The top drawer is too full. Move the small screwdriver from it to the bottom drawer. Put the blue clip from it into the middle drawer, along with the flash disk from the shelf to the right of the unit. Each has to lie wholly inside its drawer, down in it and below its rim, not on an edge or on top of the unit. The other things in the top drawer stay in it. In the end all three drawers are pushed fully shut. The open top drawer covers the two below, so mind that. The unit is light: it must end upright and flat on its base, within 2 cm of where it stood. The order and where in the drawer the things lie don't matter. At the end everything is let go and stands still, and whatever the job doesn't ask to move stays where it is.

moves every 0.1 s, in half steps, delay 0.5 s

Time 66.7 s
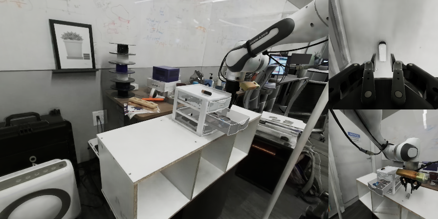C522 R591582450500600500578500562034e624470344

R502524498500500498509
R502542498500498498507
R502558498
R500558500
R499552506
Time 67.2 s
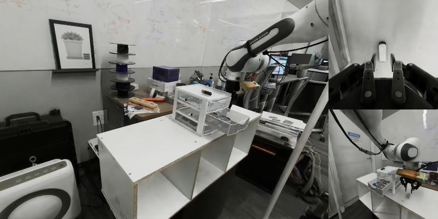C522 R590582450500600500578500563036e625471345

R498534511
R499518513506500501500
R499508513506500501500
R499504513506500501500
R499504513
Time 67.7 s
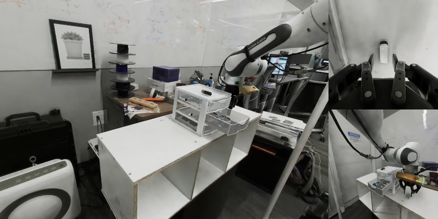C522 R591589448500600497577501563043e624473346

R499504513
R500504508
R501506506
R502504502
R502504500
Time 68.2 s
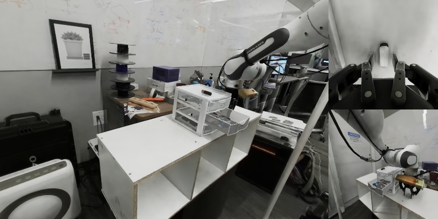C522 R591591448500600498577501563043e624474347

hold
hold
hold
hold
hold
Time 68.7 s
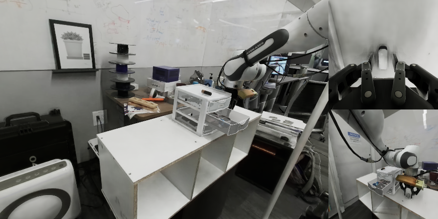C522 R590591450500600500577500563043e624475347

hold
R502498498500500498460
R502498498500500498460
R502498498500500498461
R502498498500500500472
R500498498500500500482
R502498498500500500483
R502498498500500500483
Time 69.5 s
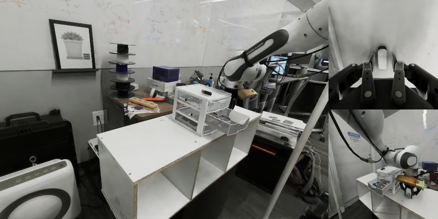C522 R591591450500600500577500563029e624475347

R502498498500500500483
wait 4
R503482497
R505464497
R519432485
R532404470
R556384436
R573372406
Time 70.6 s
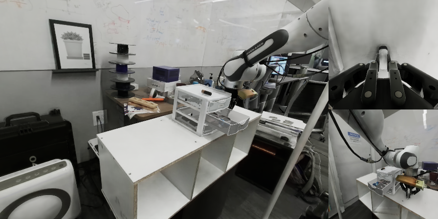C522 R591591450500600500577500564018e624474346

R583372383
R586374372494500501490
R568392372
R547408377
R503434383
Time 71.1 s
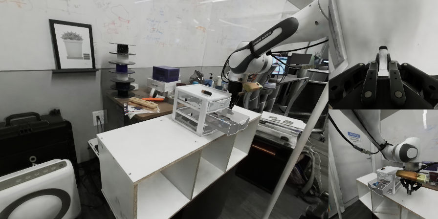C522 R596578447500600503577498563018e627464339

R465454389
R417474385496502501490
R382486383
R369492388498506500490
R373494399500506500490
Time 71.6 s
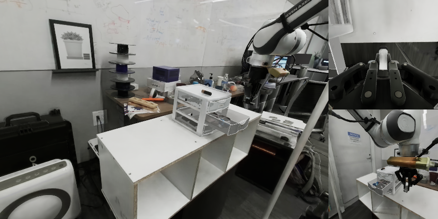C522 R608558429501600502578498563018e633445322

R399502422502508500490
R420510444502508500490
R449538472504506499490
R466562493504506499490
R480576504
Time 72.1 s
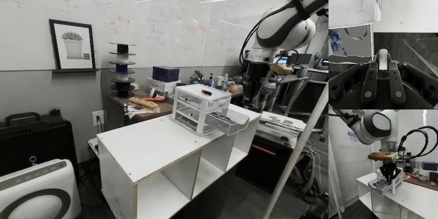C522 R589556408501600499577500564018e632439311

R488586511
R489572515
R489556517
R490532519
R490514519
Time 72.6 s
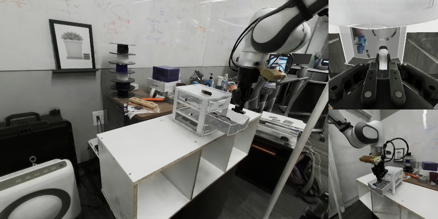C522 R579563399501600500578500562018e630438309

R490504519
R490500519
R491500516
R491502514
R492502510
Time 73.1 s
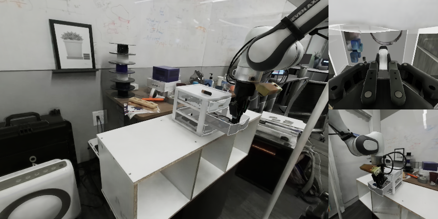C522 R579573398501600499578500562018e627441313

R495504505
R496502501
hold
hold
R499498496
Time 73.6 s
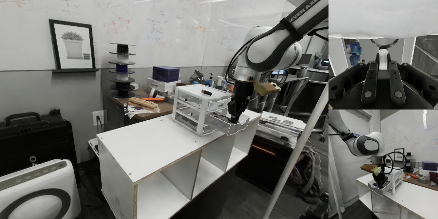C522 R578573400501600501579499561018e627441314

R501498496
R501498496
R503498495
R503498497
R503498497
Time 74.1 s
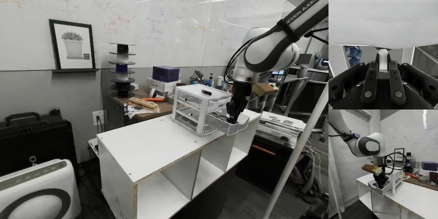C522 R577573400501600500579499561018e626442315

R503498497
R503498497
R503498497
R503498497
R502498498
R502498498
hold
hold
R502496500500500502540
R502496500500500502540
R502498498500500502540
R502498498500500500536
R502500498498500500527
R502502498498500500517
R502502498498500500508
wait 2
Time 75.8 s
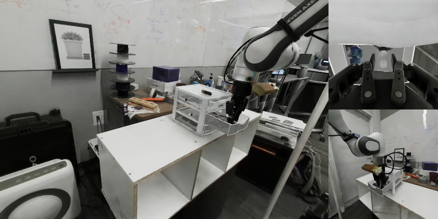C522 R577573401501600500579499561047e627442315

hold
hold
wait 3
R498482500
R498464500
R500432500
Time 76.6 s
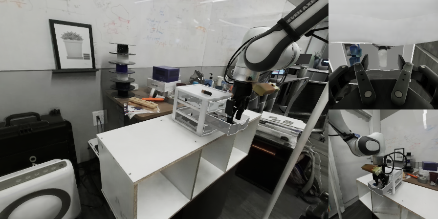C522 R578573400501600500580499561065e627442314

R500404500502498502500
R507402484507498503500
R513414468510498506500
R530446434514498509500
R544476404519500510500
R549500397521500512500
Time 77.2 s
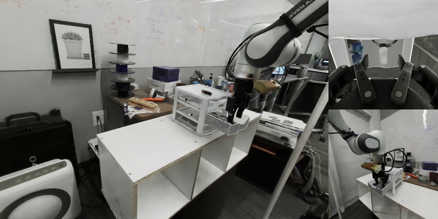C522 R578567400501600499580500561065e628440311

R549512397523500511500
R536536422519500510500
R523556448516498509500
R505570478512498508500
R490578502509498504500
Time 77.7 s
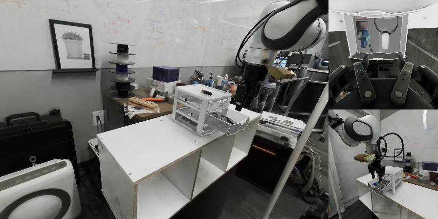C522 R582557391497600506579499561065e634434298

R474560528505500503500
R460544550
R455526557505500503500
R452514562507500503500
R444510572511500506500
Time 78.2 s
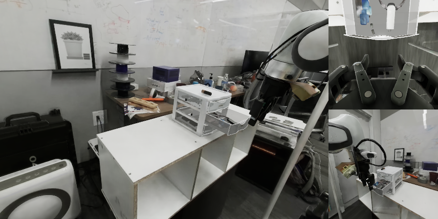C522 R588566379493599513579498561065e638432290

R436510580516500507500
R428510590519500510500
R423512597521500510500
R421512597519500510500
R423512595519500510500
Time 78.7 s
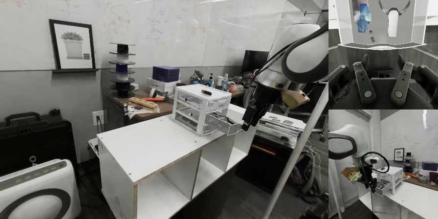C522 R583570385491599514579498561065e634434298

R434512582516502509500
R444512570514502507500
R453512555511502506500
R462510549509502504500
R470508539509502502500
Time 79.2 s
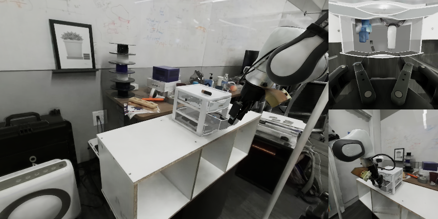C522 R574570398486596523579497562065e630437306

R476506532507502503500
R481506525507500503500
R482506522507500503500
R484506520507500503500
R484506520
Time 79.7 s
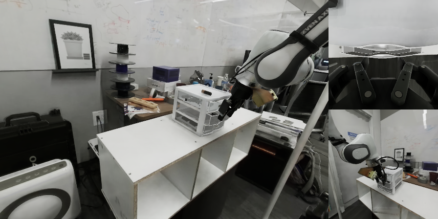C522 R568571404483595526579497561065e627440311

R485506518
R490506512
R493504508
hold
hold
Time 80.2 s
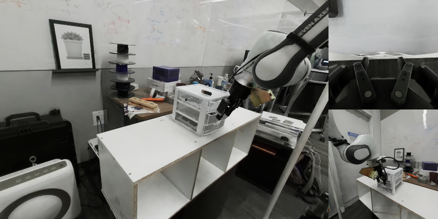C522 R567571406482594528579497561065e626441313

R502496498
R502496498
R502496498
R502496498
R502496498
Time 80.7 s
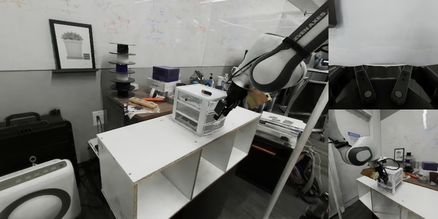C522 R565573408482594529579496561065e625442314

R502496498
R502496498
R502496498
R502496498
R502496498
R502496498
R502496498
R502496498
R502496498
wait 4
R502504498
R502504498
R508510488498500498506
R516514478498500498506
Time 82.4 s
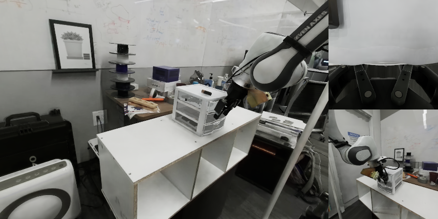C522 R565572408482594530579496561065e625442314

R519532475
R518546478
R508552492
R499558504
R488548519
R481540527
R481528527
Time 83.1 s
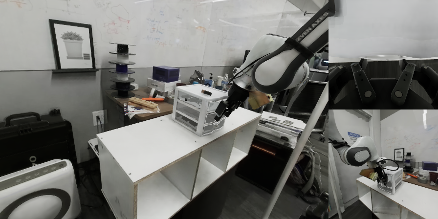C522 R567574405482594529579496561071e625442314

R483518526
R488516521
R492514518
R493514516
R493514514
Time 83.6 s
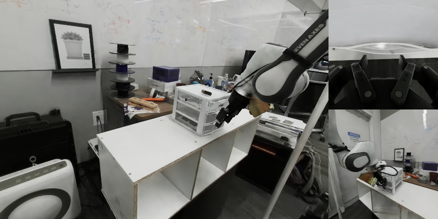C522 R567580405482594529579496562071e624444316

R492514512
R494512510
R495508505
R498502502
hold
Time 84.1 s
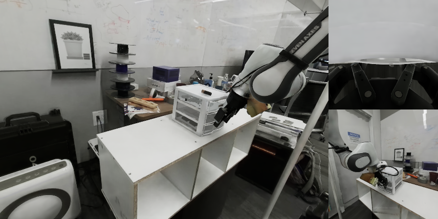C522 R566580406482594529579496561071e623445318

R502496498
R502494498
R502496498
R502496498
R502496498
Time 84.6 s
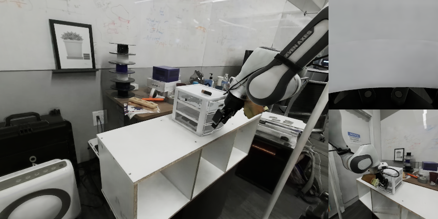C522 R565582408482594529579496561071e622446320

R502496498
R502496498
R502496498
R502496498
R502496498
R503498495
R503498495
R503500495
R503500495
R503502495
R503502495498500498469
R502500498498500498469
R502500498498500498472
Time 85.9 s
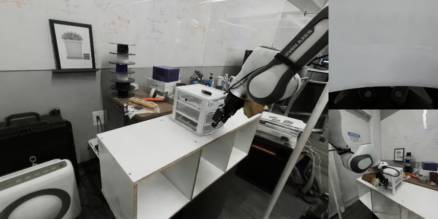C522 R565582408482594529579496561071e622446319

R502500498498500498482
R502500500498500498491
R502500500498500498491
R502500500498500498491
hold
hold
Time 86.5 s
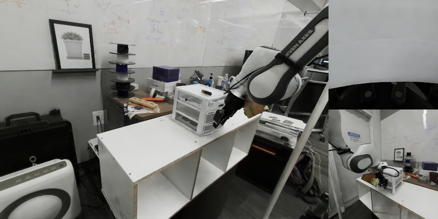C522 R565582408482594529579496561049e622446319

hold
R499500504
R510500490
R521500473
R540500448
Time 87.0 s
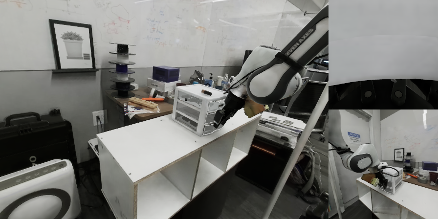C522 R566582407483595528579496561049e622445319

R557500426
R567500414
R572500408
R562500421
R551500433
R533500456
R519500475
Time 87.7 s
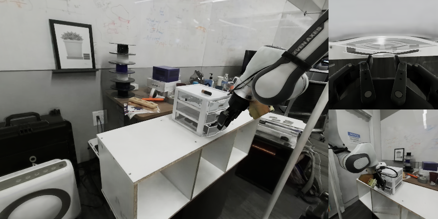C522 R571582401484595527579496561048e624443316

R510500488505500503490
R503500495505500503490
R502500498505500505490
R502500498505500505490
R502500498505500503490
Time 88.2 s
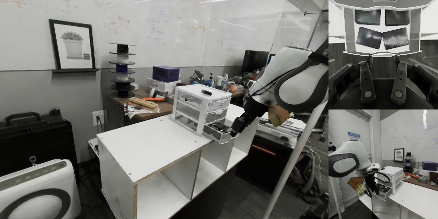C522 R579582391485595526579496561048e628439310

hold
hold
hold
hold
hold
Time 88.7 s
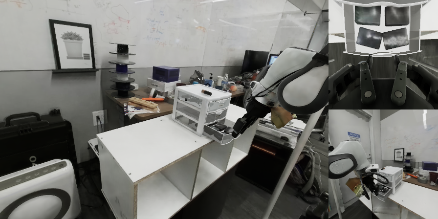C522 R579582390484595528579496561048e629439309

hold
R500500500500498500514
R500500500500498500514
R500500500500498500514
R498498500500500500505
hold
